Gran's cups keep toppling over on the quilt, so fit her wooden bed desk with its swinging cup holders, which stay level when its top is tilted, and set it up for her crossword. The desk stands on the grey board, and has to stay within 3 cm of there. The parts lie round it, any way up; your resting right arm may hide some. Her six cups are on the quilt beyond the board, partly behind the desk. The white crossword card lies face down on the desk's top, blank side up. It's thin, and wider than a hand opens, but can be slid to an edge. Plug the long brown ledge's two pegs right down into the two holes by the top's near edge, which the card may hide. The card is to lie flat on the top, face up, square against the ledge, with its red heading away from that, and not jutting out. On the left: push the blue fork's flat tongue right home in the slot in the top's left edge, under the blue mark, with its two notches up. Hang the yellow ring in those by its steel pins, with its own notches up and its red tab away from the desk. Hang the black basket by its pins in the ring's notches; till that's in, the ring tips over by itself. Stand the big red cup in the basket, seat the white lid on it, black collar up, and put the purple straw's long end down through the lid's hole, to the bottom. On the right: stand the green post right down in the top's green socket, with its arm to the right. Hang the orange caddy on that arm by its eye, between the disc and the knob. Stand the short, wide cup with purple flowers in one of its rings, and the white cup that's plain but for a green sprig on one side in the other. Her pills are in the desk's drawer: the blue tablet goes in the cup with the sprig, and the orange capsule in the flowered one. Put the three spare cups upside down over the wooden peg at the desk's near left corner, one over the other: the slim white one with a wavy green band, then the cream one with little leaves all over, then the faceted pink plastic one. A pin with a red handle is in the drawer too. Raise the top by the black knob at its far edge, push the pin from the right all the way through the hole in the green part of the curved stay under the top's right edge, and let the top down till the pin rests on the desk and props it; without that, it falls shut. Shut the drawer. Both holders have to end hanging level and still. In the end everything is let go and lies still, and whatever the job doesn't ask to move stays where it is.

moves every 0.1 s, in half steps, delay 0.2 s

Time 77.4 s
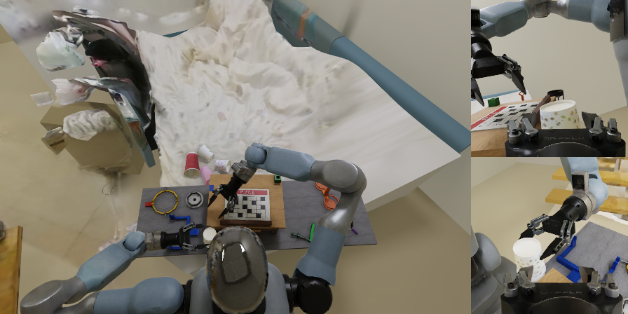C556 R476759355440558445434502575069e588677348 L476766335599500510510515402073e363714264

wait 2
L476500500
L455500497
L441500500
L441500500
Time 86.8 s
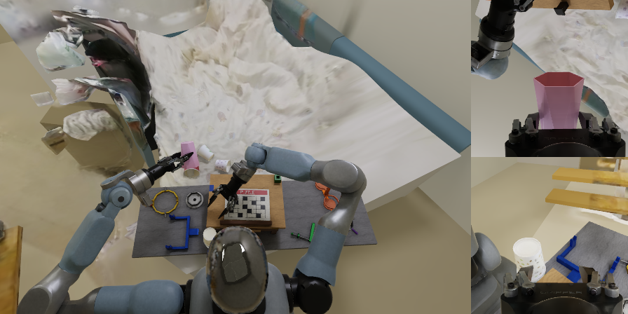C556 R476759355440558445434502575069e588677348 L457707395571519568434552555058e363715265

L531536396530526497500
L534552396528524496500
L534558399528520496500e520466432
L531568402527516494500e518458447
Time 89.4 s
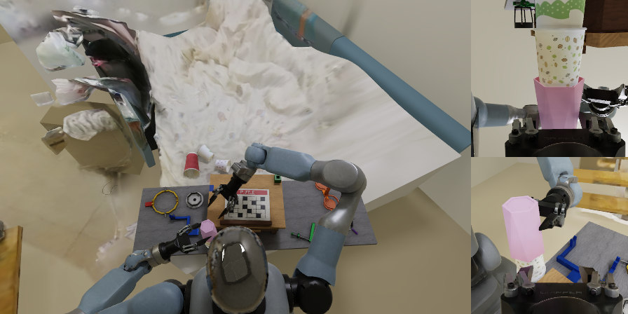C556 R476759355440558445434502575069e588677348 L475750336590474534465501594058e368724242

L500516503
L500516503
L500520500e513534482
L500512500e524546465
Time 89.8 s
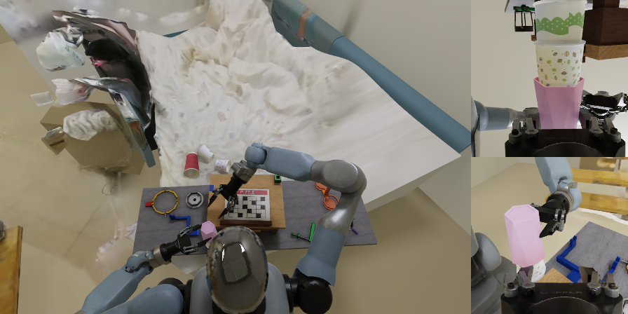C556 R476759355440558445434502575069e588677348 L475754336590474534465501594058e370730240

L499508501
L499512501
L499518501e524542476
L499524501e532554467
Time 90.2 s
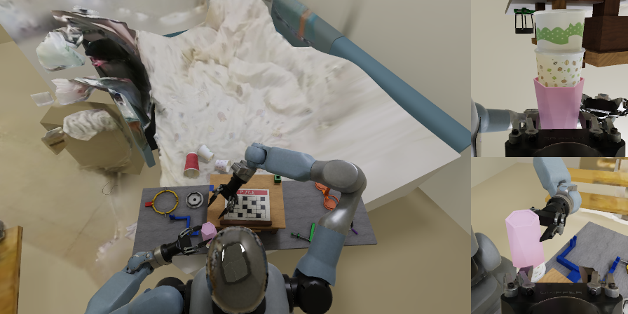C556 R476759355440558445434502575069e588677348 L475755336590473534465501594058e373736236

L499522501
L499522501
L499522501e508512491
L499522501e508512491
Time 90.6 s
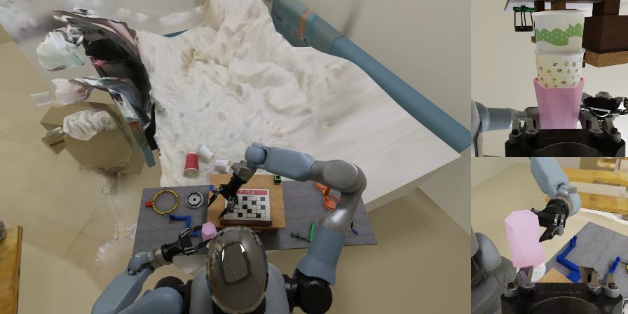C556 R476759355440558445434502575069e588677348 L475755336590472533465500594059e376741233

L499522501
L499522501
L499522501
L499520501
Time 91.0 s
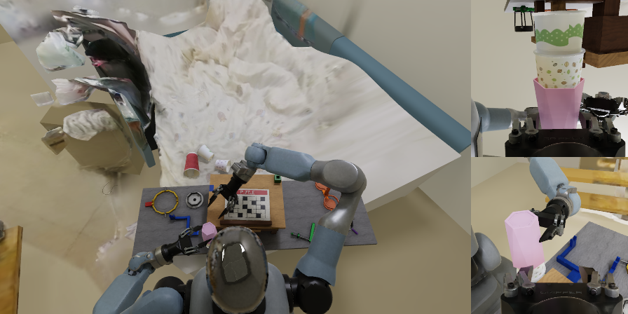C556 R476759355440558445434502575069e588677348 L475756336590472533465500594059e378744232

L499520501
L499520501
L499520501
L499520501
L499520501
L499520501
L497512500499498501500
L499502499500498497500
L500506500e533544476
L500512500e542554471
L500516500
L500520500
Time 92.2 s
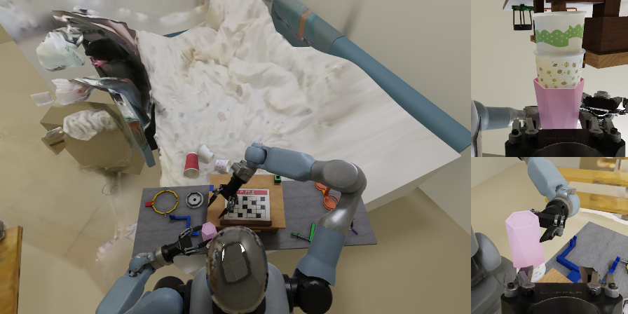C556 R476759355440558445434502575069e588677348 L475756336589470534464500593059e381748229

L500520500e521526492
L500520500e519524490
L500520500
L500520500
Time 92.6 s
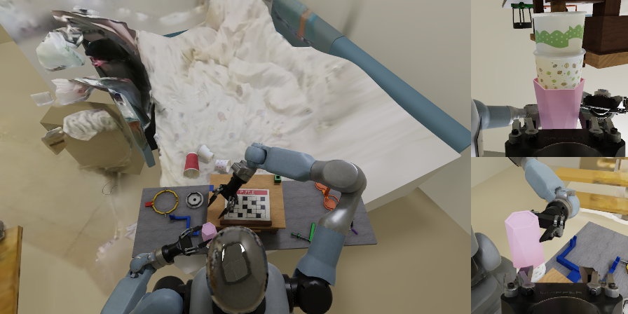C556 R476759355440558445434502575069e588677348 L475756336589469534464500593059e385752227

L500520500
L500520500
L500520500
L500520500
L500518500
L500518500
L500520500
L500520500
L500518500
L500510500499502501500
L500502500500502497500
L499508501e526530489
L500514500e534534483
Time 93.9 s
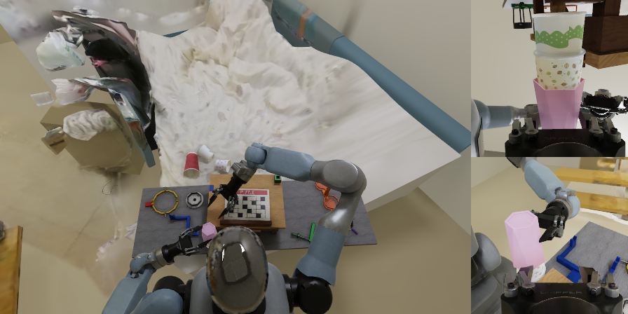C556 R476759355440558445434502575069e588677348 L475756336589468533465500594059e387755226

L500514500
L500514500
L500514500
L500514500
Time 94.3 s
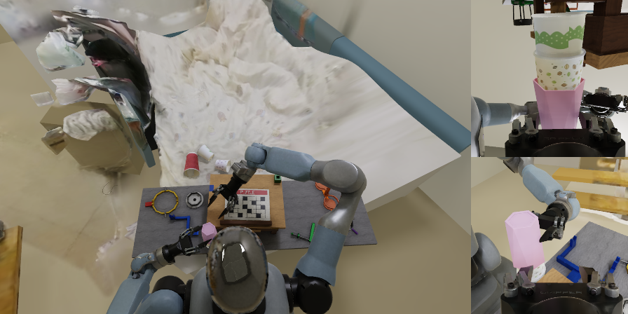C556 R476759355440558445434502575069e588677348 L475756336588467533465499594059e390758225

L500514500
L500514500
L500514500
L500514500
L500514500
L500514500
L500514500
L500514500
L500514500
L500514500497500503518
L500514500497500503518
L499508501497500500514
hold
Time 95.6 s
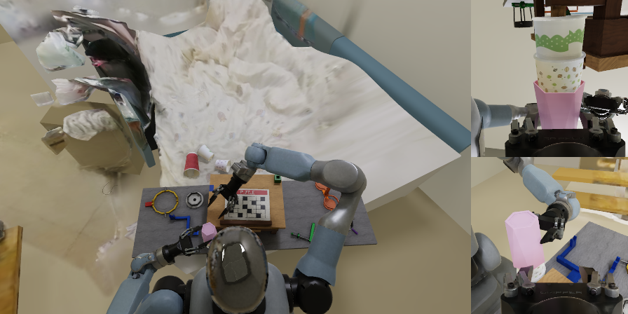C556 R476759355440558445434502575069e588677348 L475757336589468533465500594072e390758225

hold
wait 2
L481506491
L461514484
L450522484
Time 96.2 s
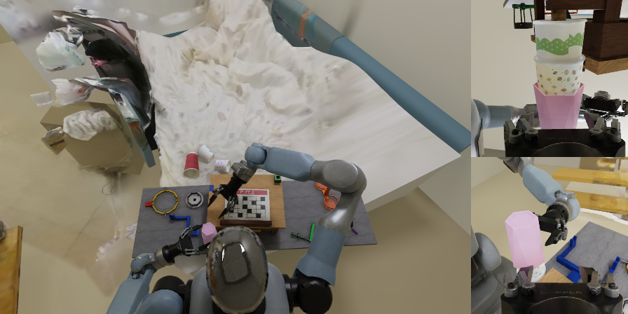C556 R476759355440558445434502575069e588677348 L472758335589467533466500594075e390757224

L450522484e509490481
L448524486496500510500e499478483
L448526489494500519500
L436528488492502527494
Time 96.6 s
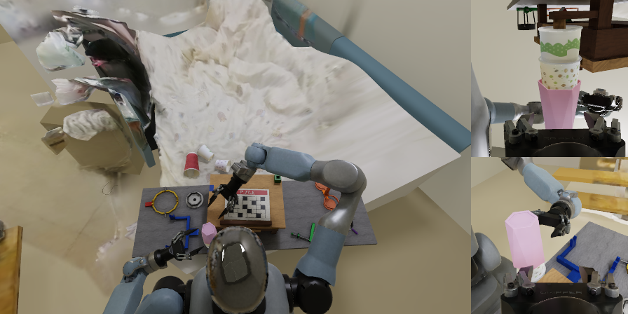C556 R476759355440558445434502575069e588677348 L464762332589470533466501594075e389753222

L423532484489504533494
L407534490488506540488e450406511
L402536493487510547488e445396523
L402536498487514553488
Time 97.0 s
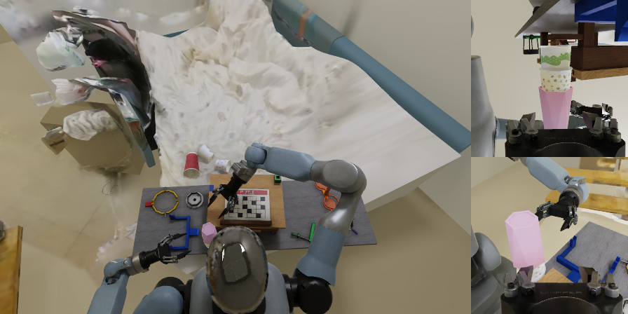C556 R476759355440558445434502575069e588677348 L449768329595492531469500595068e384743222

L402536504488514556488
L410536511492516557488e459426546
L419538516493518558488e456422558
L440548513490520559488
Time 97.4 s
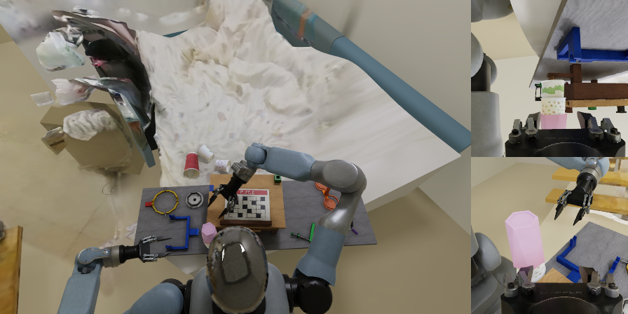C556 R476759355440558445434502575069e588677348 L430775329593532520480498598052e375728228

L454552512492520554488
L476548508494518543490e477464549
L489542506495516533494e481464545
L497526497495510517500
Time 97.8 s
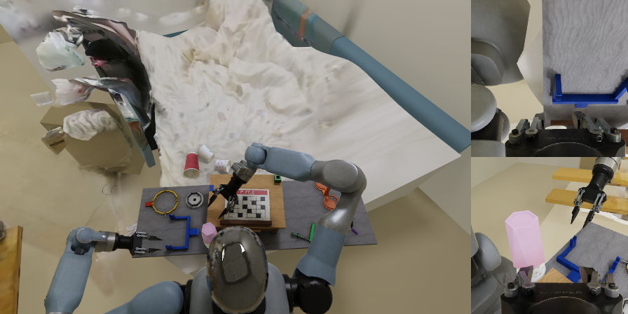C556 R476759355440558445434502575069e588677348 L420786332576565506493498600037e369719238

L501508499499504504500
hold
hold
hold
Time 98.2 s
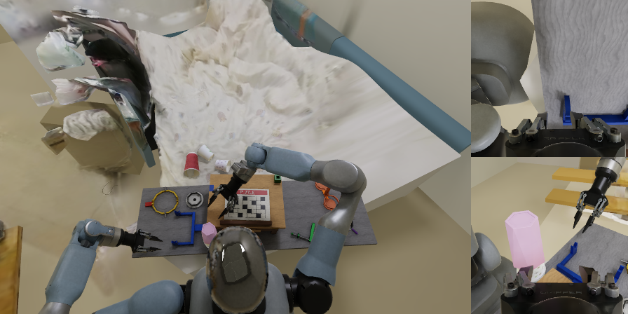C556 R476759355440558445434502575069e588677348 L420789332571571502497500600034e368716242

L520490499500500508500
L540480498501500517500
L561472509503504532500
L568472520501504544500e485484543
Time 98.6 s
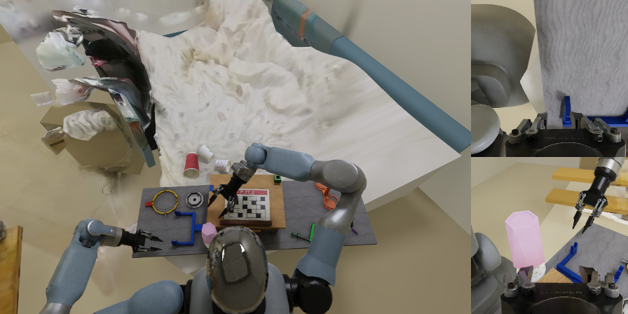C556 R476759355440558445434502575069e588677348 L422788332566575502496500600034e367715244

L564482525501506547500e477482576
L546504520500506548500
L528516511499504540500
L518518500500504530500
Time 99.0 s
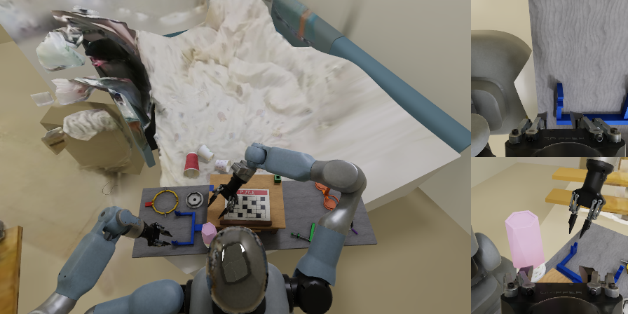C556 R476759355440558445434502575069e588677348 L432787337535594502496500600034e364714254

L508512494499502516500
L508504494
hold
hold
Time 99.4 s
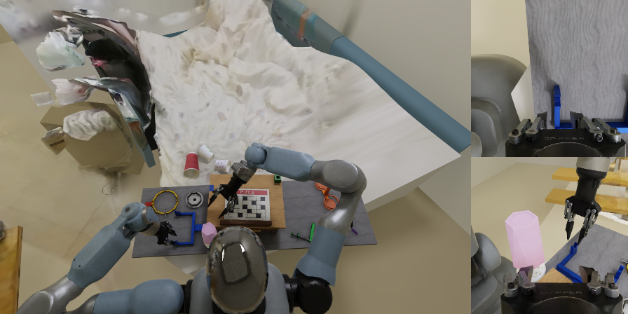C556 R476759355440558445434502575069e588677348 L434789337525597501498500600034e363714262

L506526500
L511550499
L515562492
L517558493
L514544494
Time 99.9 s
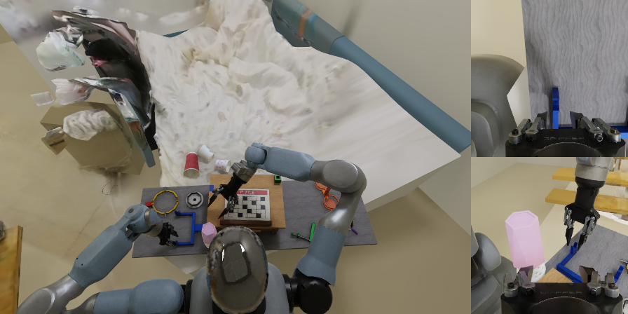C556 R476759355440558445434502575069e588677348 L436798338525597502497499600034e363714264

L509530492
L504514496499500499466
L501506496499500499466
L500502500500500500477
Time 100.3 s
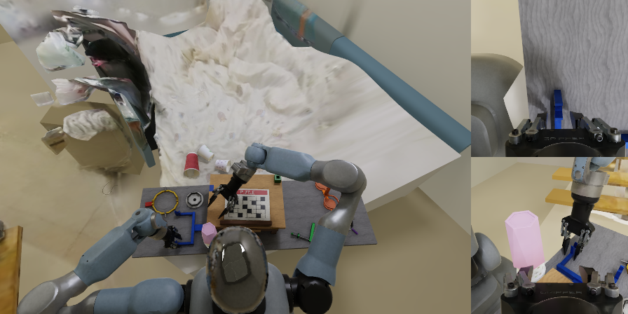C556 R476759355440558445434502575069e588677348 L437803337525597501498499600017e363715266

L499502499499500501491
L499500499499500501491
L499502499500500500491
L499478499
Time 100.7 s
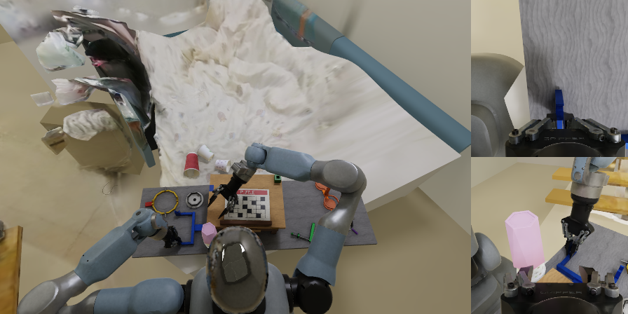C556 R476759355440558445434502575069e588677348 L437803337525597501498500600010e363715266

L499456499
L502440507
L502440507
L500462506
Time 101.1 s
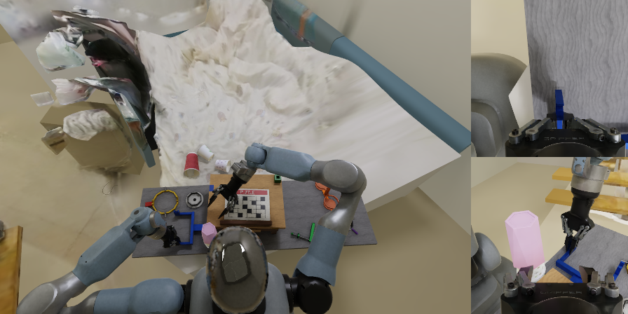C556 R476759355440558445434502575069e588677348 L437796336525597500498501600010e363714266

L500486506
hold
hold
R518500513497504506500 L503488524499502501491
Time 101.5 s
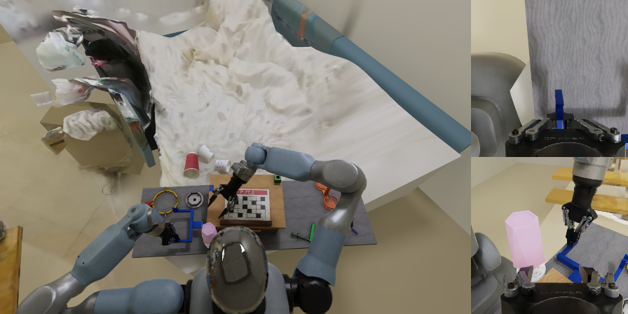C556 R476759355440558445434502575069e590678348 L437792337525597501498500600010e363715268

R535500526496510513500 L507480546
R560502543495516520500 L506470583499504501491
R574502550496516523500 L504464600499506501491
R584504553494518524500 L501458619
R585502560494520527500 L497458621501502501491
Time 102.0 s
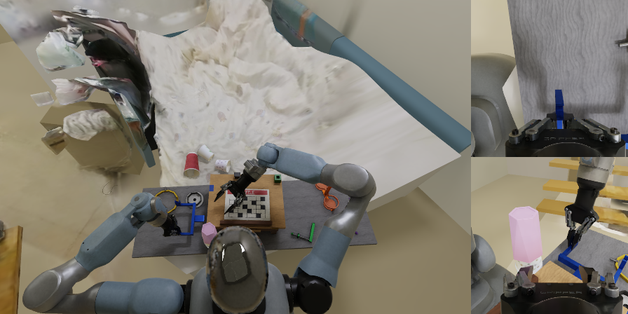C556 R488758363427547450442494581069e602685343 L439786352524597497503503600010e364715284

R584502559494520527500 L494462615
R581504556494520524500 L493464609504498498491e522464571
R566504546495516520500 L508478575505496494491e515470540
R553504540497514519500e533550481 L522490544504496490491
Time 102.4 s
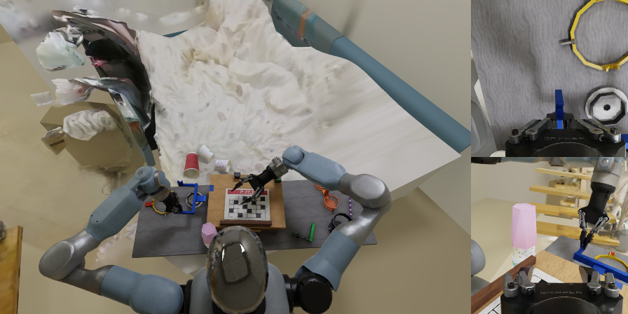C556 R503758373415531458453488587069e613694338 L439780371524597497504502600010e367713299

R527500521499508510500e519534488 L518498513501500493491
R510502509 L505500507
R499496501 L500498503
hold
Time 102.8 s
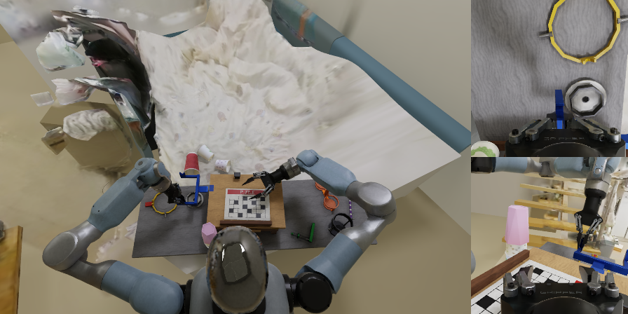C556 R509758378410524463459486590069e618700335 L442779376528596499503500600010e368710303

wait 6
L507498501500500497491
L516498501498500496491
L516498501
L513500501e505474507
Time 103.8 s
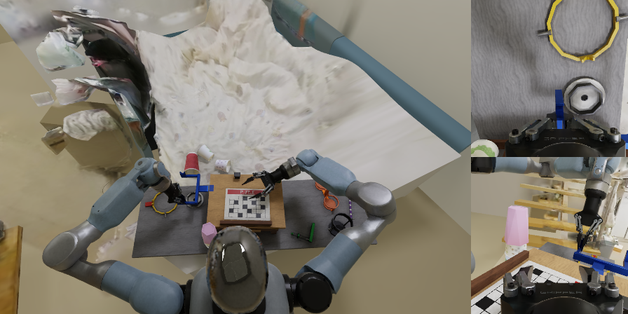C556 R509758378410524463459486590069e618700335 L443779376530595499503500600010e369710303

L510500501e504466504
L507498501
L518498500
L531500498
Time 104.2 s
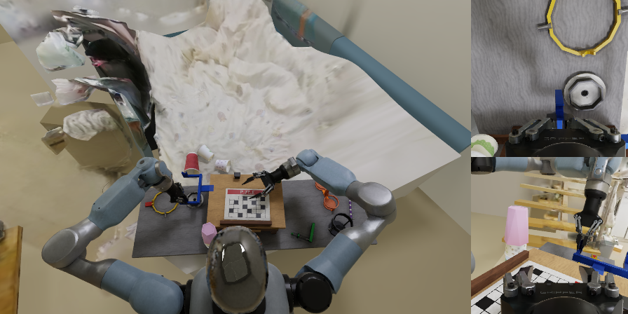C556 R509758378410524463459486590069e618700335 L445779376530595499502501600010e369707305

L534498501e511470518
L528498501e512464513
L523498502
L523498502
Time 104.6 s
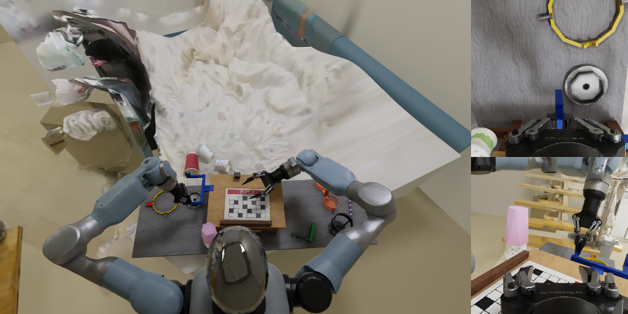C556 R509758378410524463459486590069e618700335 L449779376530595498501502600010e370704306

L527498503
L533498502e514468515
L534498504e515462516
L539498505503506500490
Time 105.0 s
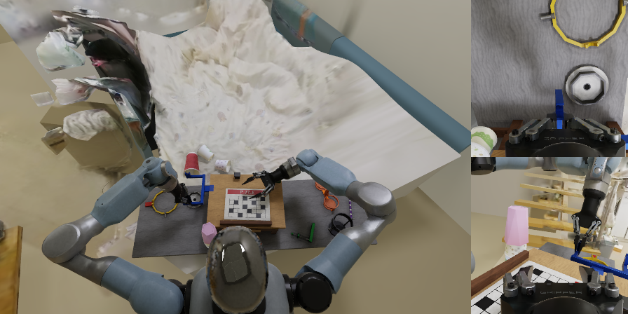C556 R509758378410524463459486590069e618700335 L450779375530596498500502600010e371701307

L543498506503506497490
L544498507503506497490
L543498509503506497490e517478523
L541498508503504497490e517478523
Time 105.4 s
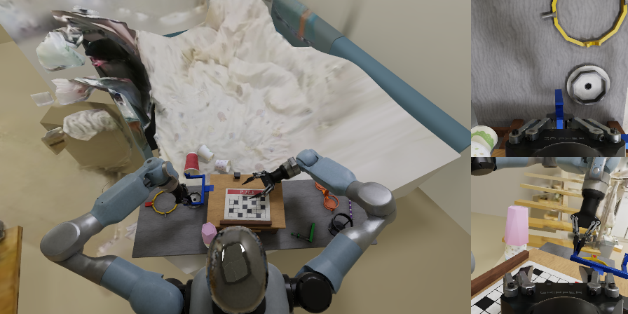C556 R509758378410524463459486590069e618700335 L450779375529596498500502600011e372697307

L540498509503506497490
L540498509503506497490
L540498509503506497490
L540496509503506497490
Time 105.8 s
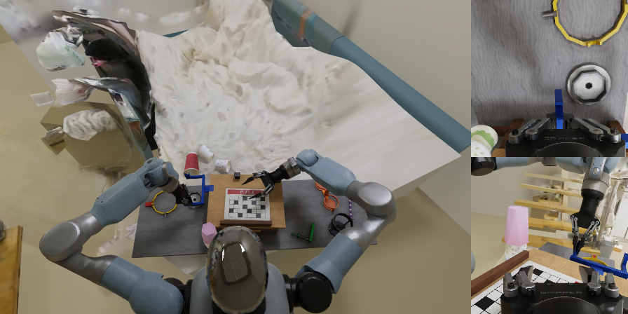C556 R509758378410524463459486590069e618700335 L450779375529596498500502600011e372696307

L539496511503506497490
L530498508
L513498504
L513498504
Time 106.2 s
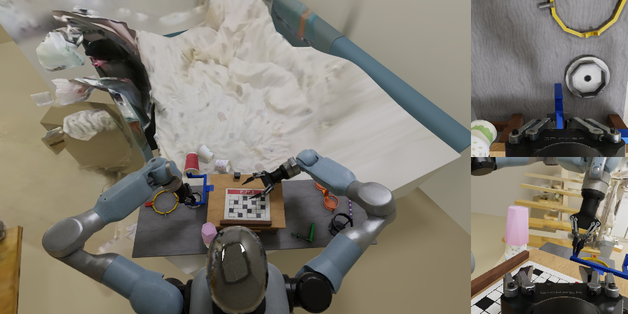C556 R509758378410524463459486590069e618700335 L454779376529596498502502600010e373695309

L513498504
L513498504
L513498504
L513498504
L513498504
L513498504
L513498504
L513498504
L506498503500504503491
L497498500499506507491
L504498501499504507490
L511500497e515472511
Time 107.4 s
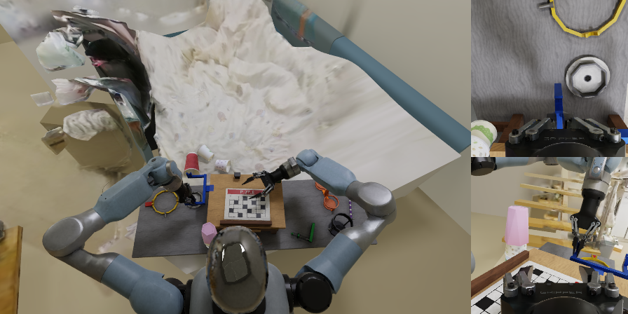C556 R509758378410524463459486590069e618700335 L454779376528596498504501600010e374694310

L508502497e512470505
L510502498
L514500496
L514502496
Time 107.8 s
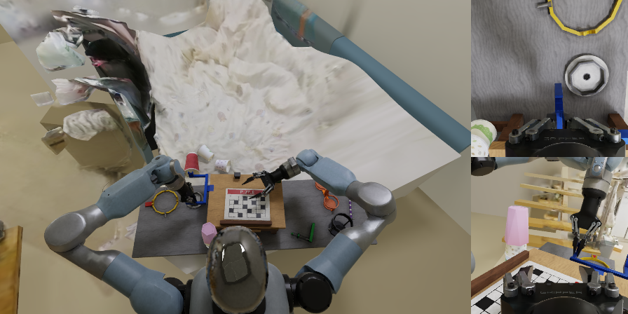C556 R509758378410524463459486590069e618700335 L455779376526596497503502600010e376690312

L515500498e513476506
L518500498e515472508
L517500499
L516500501
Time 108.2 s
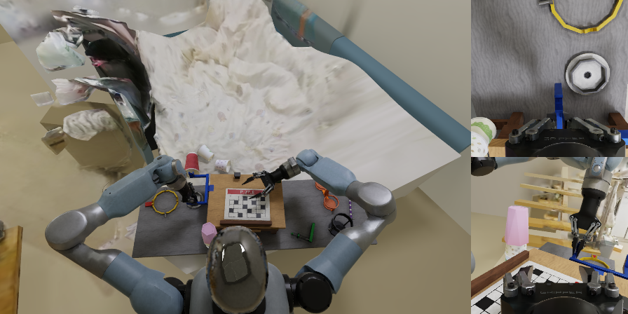C556 R509758378410524463459486590069e618700335 L456779376525597496502503600010e377688312

L516500501
L516500501
L516500501
L516500501
L516500501
L516500501
L516500501
L516500501
L516500501
L516500501
L516500501
L516500501
L507500501500504500490
L501498501500506503490
L499498501499506504490
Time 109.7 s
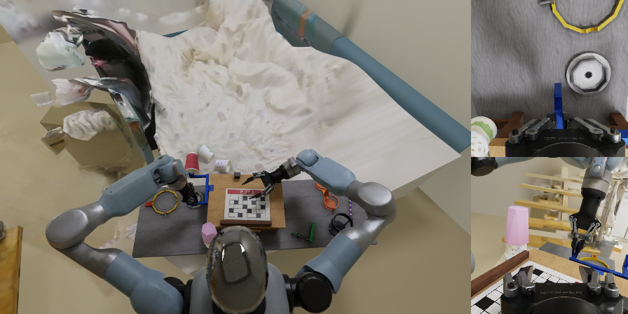C556 R509758378410524463459486590069e618700335 L456779375525597496502503600010e378686313

L503500500e516474506
L507502498e514472505
L510502498
L511502497
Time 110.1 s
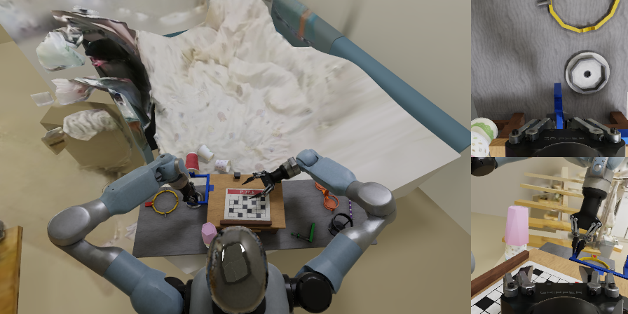C556 R509758378410524463459486590069e618700335 L457779376524597495505504600010e380684314

L508502497
L507502495e507488501
L507500495e507490501
L505500497
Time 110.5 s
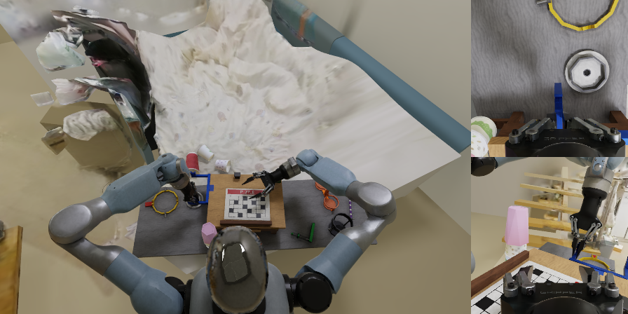C556 R509758378410524463459486590069e618700335 L458779376523597495504504600010e381682315

L507502495
L507502495
L507500495
L507500495
L507502495
L507502495
L507500495
L507500495
L507502495
L507502495499502499514
L507500495499502499514
L505502497500500500512
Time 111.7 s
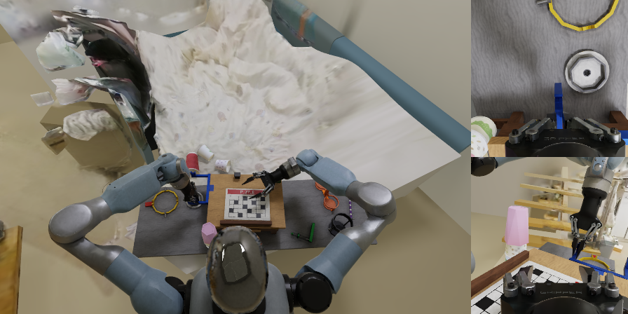C556 R509758378410524463459486590069e618700335 L458778376523597495504504600011e382681315

hold
L500502494
L498502496
hold
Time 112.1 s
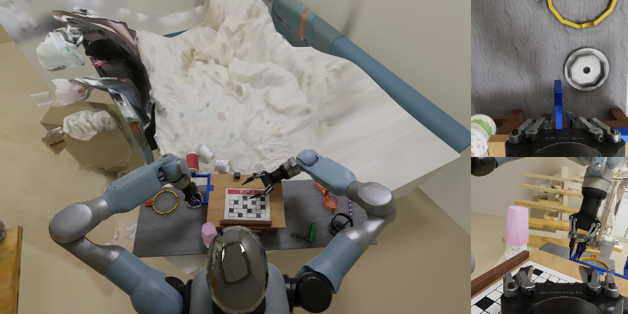C556 R509758378410524463459486590069e618700335 L459778376523597496505503600023e382681314

L493472499
L484444499
L479426508
L479426508e511454472
L468446509500500500521e511456475
